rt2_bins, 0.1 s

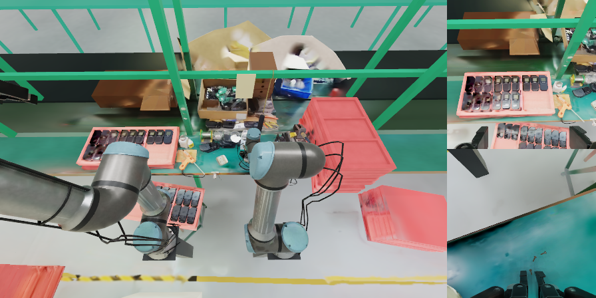R 495 -179 24, 0 0 -100, 34 94 0, 11. L 270 525 785, 49 0 -87, -1 -100 -1, 88. Camera -101 -16 1126, 53 0 -85, -1 -100 -1

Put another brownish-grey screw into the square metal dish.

0 128 128 127 128 128 128 221 128 128 128 128 128 128 0
